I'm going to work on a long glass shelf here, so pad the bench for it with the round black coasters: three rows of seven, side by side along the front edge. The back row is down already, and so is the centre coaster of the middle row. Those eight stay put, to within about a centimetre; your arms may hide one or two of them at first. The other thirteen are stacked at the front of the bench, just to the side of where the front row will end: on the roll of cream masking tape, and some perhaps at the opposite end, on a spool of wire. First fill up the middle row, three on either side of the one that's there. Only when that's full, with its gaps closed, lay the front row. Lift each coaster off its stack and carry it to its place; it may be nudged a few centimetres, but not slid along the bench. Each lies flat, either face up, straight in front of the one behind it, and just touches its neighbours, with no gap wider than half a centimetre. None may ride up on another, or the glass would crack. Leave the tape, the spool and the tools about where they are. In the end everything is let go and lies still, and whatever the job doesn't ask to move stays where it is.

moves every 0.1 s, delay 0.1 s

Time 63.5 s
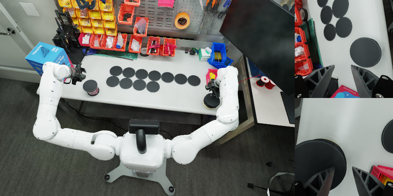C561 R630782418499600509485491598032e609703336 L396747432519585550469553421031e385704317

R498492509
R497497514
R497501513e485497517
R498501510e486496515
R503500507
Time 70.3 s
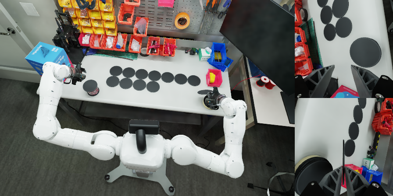C561 R613760406483570569483429568004e619742284 L396747432519585550470553421031e385704317

R464506513499491500497
R464508513499491500497
R465509513499491500497
R465511512499491500497
R466511512499491499497
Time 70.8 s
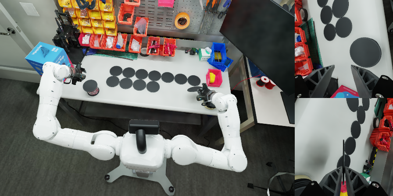C561 R596762414473570566473429565004e622735290 L396747432519585550470553421031e385704317

R466513512499491499497
R467513511499491500497
R467514511499491500497
R467514512499492499497
R467515511499492499497
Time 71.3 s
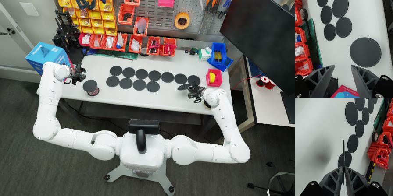C561 R579766421464570561463429560004e623726299 L396747432519585550470553421031e385704317

R468516511499493500497
R469518511498494500497
R469519510498495499497
R470520510499496499497
R470522510
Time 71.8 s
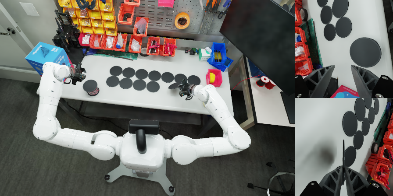C561 R562774429458570558458429556004e621715313 L396747432519585550470553421031e385704317

R471523510
R474522508e489483526
R478520506e489485523
R491516501499499499514
R499512498499499500509
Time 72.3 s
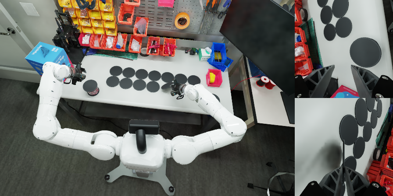C561 R552781433457570557457429556006e618710322 L396747432519585550470553421031e385704317

R504515494499500500515
R506517493500500500509
R505521491499500500516
R504523491499500500512
R501516494499500500507
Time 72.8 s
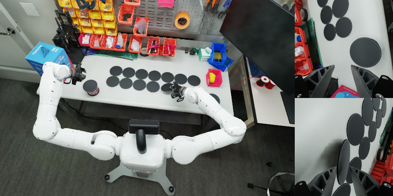C561 R555788431458570557457429556030e619712321 L396747432519585550470553421031e385704317

R502515495
R501514496
R502517495
R502513496
R503510496
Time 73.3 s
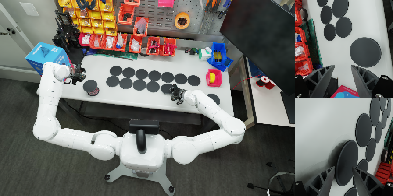C561 R555794429457571556457429556031e619713321 L396747432519585550470553421031e385704317

R504509496
R503507496
R503506495496500497500
R504504493492499494500
R504501494491499493500
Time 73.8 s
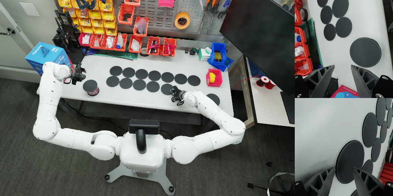C561 R557797427460575552454434560031e619713322 L396747432519585550470553421031e385704317

R503501497495500496500
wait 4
R500502499
R500503499
R500503499
R500502499
R500502499
R500502499
R500502499
R500502499
R500502499
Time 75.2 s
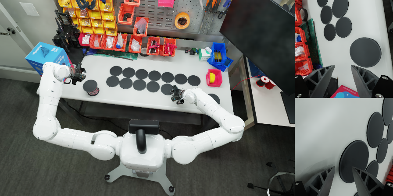C561 R557797427463579549452438563031e618711324 L396747432519585550470553421031e385704317

R500502499
R500502499
R500502499
R503498502
R505494504
R503497506
R499499506
R495500506
R495499506
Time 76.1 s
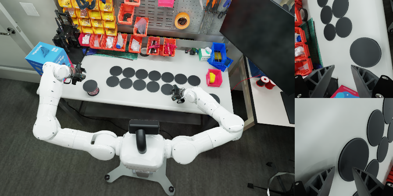C561 R558797428463579549452439563031e617710326 L396747432519585550470553421031e385704317

R495499506
R495499506
R494499506
R494499505
R496499503
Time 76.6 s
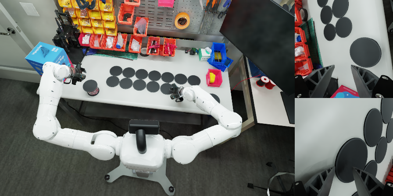C561 R556797431463579549452439563031e615709328 L396747432519585550470553421031e385704317

R498499502
R502495499
R504491496
R507481497
R509473500
